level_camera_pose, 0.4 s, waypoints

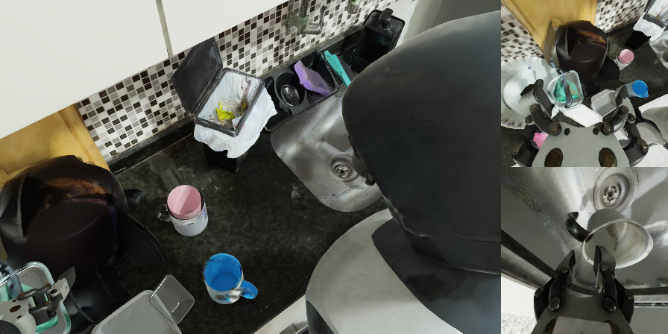R 371 966 618, 1 100 -6, -22 6 97, 35. L -329 612 172, -18 59 79, 98 1 22, 121. Camera 1107, 0 86 51, 100 0 0
R593741404501600494478506597035 L418653293482559579598501522121

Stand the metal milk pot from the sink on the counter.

R597749406502600495477506597034
